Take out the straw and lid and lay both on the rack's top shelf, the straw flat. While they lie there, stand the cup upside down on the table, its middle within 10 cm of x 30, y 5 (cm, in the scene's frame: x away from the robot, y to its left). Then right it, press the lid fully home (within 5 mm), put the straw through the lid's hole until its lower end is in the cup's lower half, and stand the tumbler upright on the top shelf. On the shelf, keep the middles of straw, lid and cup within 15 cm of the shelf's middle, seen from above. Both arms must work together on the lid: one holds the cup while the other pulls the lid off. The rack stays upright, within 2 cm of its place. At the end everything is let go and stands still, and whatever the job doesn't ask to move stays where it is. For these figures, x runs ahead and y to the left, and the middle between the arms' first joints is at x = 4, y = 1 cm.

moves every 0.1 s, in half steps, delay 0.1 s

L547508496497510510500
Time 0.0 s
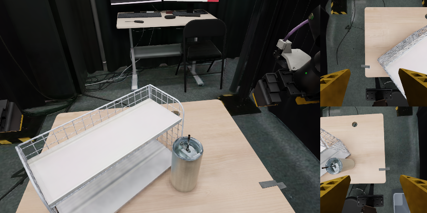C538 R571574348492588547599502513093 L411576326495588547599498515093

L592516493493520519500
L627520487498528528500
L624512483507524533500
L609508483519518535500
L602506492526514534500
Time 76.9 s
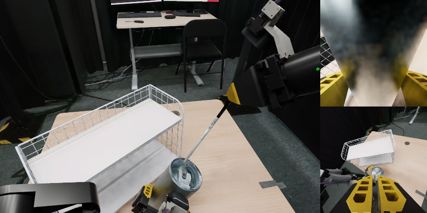C538 R530551321435562544571528564005 L504632322527515595586540469086

R506506499 L503482505503498490490
L502488502503498494490
L502494502
hold
hold
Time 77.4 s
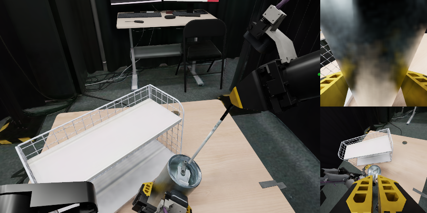C538 R531552321438563546573526564005 L504629323528512595588536470086

hold
hold
hold
hold
hold
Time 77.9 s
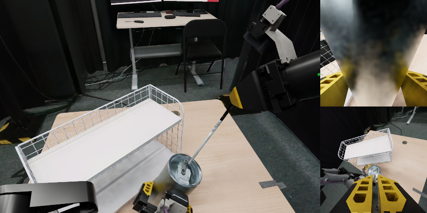C538 R531552321438563546573526564005 L505629323527511595589536470086

hold
hold
L504492501
L510480501
L514470500
L516468500
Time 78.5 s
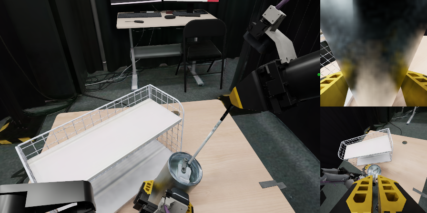C538 R531552321438563546573526564005 L505627324527510596589534471086

L510486497497500506490
L505506497495502509490
L503512494495502509490
L503510494497502508490
L505506495497502506490
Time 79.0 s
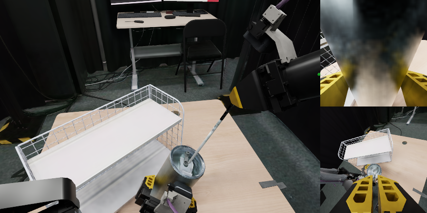C538 R531552321437563546573526564005 L506623324526510596590534473086

L503506496
L503504496
L503502496
L505502497
L505500497
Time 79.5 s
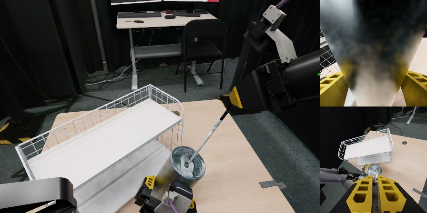C538 R531552321437563546573526564005 L506624324525512596589537472086

L504500499
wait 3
L500498498
L501494496
L503490496
L502486498
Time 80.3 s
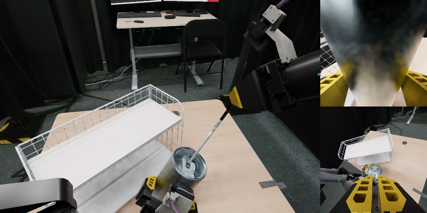C538 R531552321437563546573526564005 L507623324526512596588537471086

L502484500
L502486500
L502488500
L504488499
L504486499
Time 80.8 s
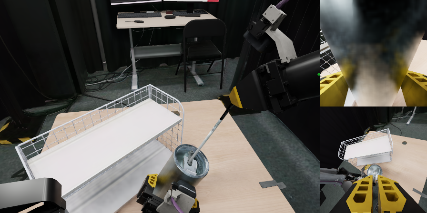C538 R531552321437563546573526564005 L508621323526511596589536471086

L504486499
L500492500
L498496502
hold
hold
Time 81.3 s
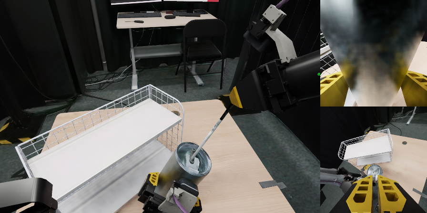C538 R531552321437563546573526564005 L508619323527512596589536471086

hold
hold
hold
L504484501
L510470499
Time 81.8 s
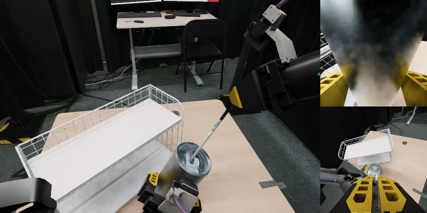C538 R531552321437563546573526564005 L508619323526512596589537471086

L520448499
L527434498
L529430496
L527434496497500506490
L525440497497500510490
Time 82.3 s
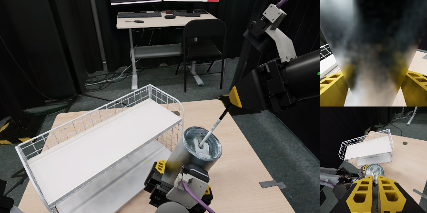C538 R531552321437562546572526564005 L513605323527509596590533472086

L525442497497500510490
L527442498497500510490
R504502501 L529440496497500510490
R504502501 L519464497497500510490
L509490495497500510490
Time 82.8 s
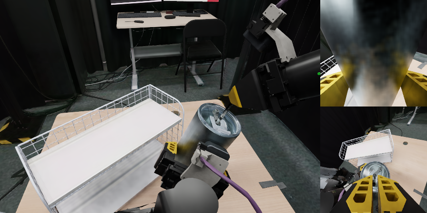C538 R531552321436562546572526564005 L519589323527509596590533472086

L501512496497500510490
L502512498499500508490
L502506498
L502504498
L504504499
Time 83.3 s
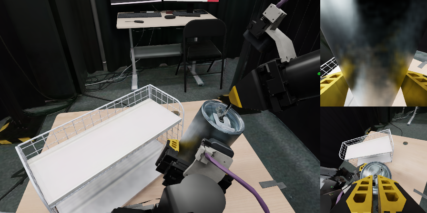C538 R531552321437562546572526564005 L520589323526511596589535472086

L502504498
L502504500
L502504500
hold
hold
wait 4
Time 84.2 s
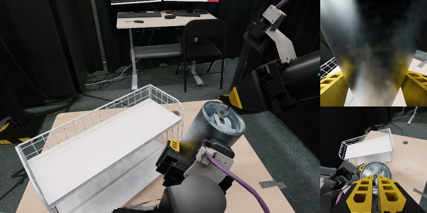C538 R531552320437563546572526564005 L520589323526511596589536472086

hold
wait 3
R500498500500500500531
R500498500500500500531
R500498500502500500520
hold
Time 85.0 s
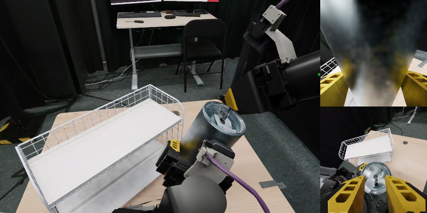C538 R531552321437563546572526564034 L520589323526511596589536472086

hold
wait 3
R520474489500498498510
R540450477500498498510
R561446468511502495514
R564472460516502490509
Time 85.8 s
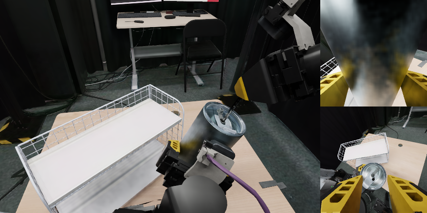C538 R536545321440560553576521562046 L520589323526511596589536472086

R558512464515504482509 L459484519497486494490
R552522471521506481505 L418468537493474489490
R552536491515512480510 L380458552495464481490
R556552518507522479507 L350444562498458471490
R554560550495524481511 L340448561503458464490
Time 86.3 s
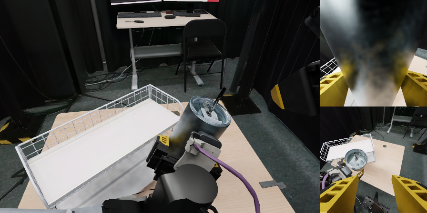C538 R551547317456560567585504552062 L511587328517513598592533479086

R560568579482530483508 L343472555503462466490
R562566591478534487511 L349494552504466468490
R561570597471536490507 L356496551509470465490
R559574599467536491511 L381506542511476465490
R560574595467540493508 L407512533515484466490
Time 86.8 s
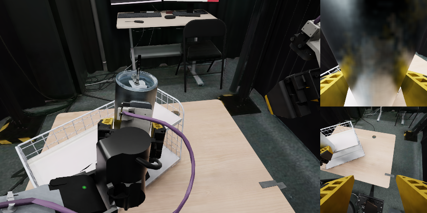C538 R561560331474574563593501537080 L480582341490508599598516508086

R560574593467540493511 L449522517514496474490
R560576589465542491507 L479530505511504481490
R544552561477532495500 L498524500508508485490
R528524532490524497500 L504524501506508487490
R517498510502516498500 L504520503503506490490
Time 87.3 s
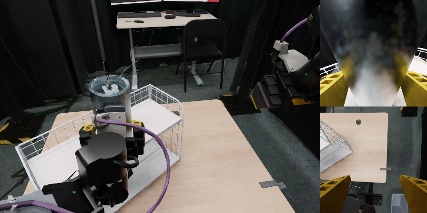C538 R569575347489588545598502519092 L471587344483505598598506516086

R510490503504512501500 L504516503503506492490
R508492501504510503500 L502510500503506494490
R506492501504508503500 L500510500501506494490
R504492501504506503500 L500510500501506496490
R502492500 L502512500500506498490
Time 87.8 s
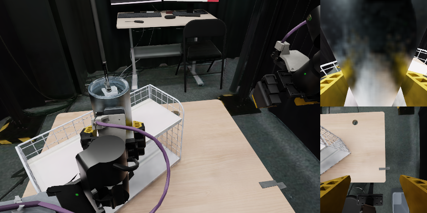C538 R571575348492589546599502514092 L471588344484503599599503516086

R502492500 L500508500
R500494498 L500506502
R500496498 L500506502
L500506500
L500508500
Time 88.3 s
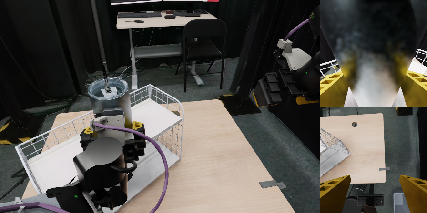C538 R571574348492588547599502513092 L471588344486503599599501514086

L498508498
L500508498
L500508500
L500508500
L500506498
L500506500
L500506500
L500506500
L500506500
L500506500
L500506500
L498506500
L500506500
L500506500
L500506500498500502514
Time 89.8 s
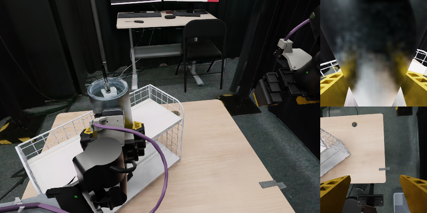C538 R571574348492588547599502513092 L471588344486502599599501514086

L500506500498500502508
L500506500498500502507
hold
L498494500
L498492500
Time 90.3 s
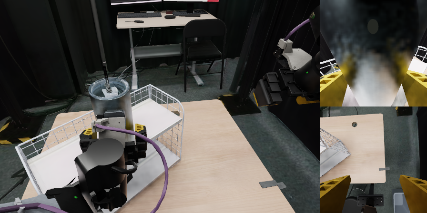C538 R571574348492588547599502513092 L471590344487504599599503513093

L498492500
L498492500
L501490480503504496500
L505490460503510496500
L508488445500514498500
L512490439500518500500
L514484427498508502500
L516482415495498503500
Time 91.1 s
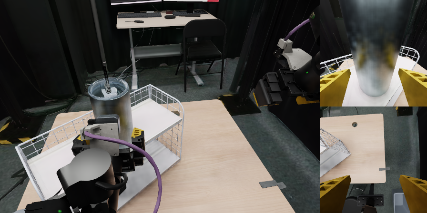C538 R571574348492588547599502513092 L472586336494502600600499506093

L512460417495486505500
L496438427497474506500
L484442457499472504500
L477464477499476504500
L477492491497482508500
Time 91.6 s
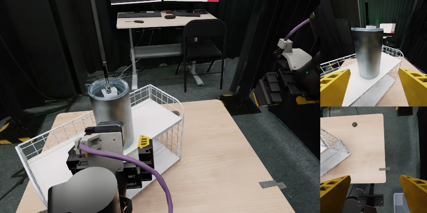C538 R571574348492588547599502513092 L477578322493503600600499507093

L485496494497488506500
L491490495499492504500
L495486495
L499486496
L500492498
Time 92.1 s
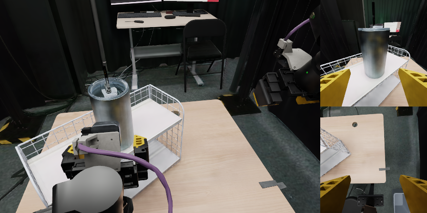C538 R571574348492588547599502513092 L474578322486503599599501514093

hold
hold
hold
hold
hold
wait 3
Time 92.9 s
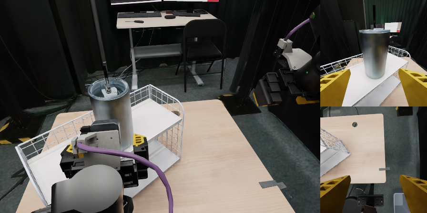C538 R571574348492588547599502513092 L474577322485503599599502515093

hold
hold
hold
hold
hold
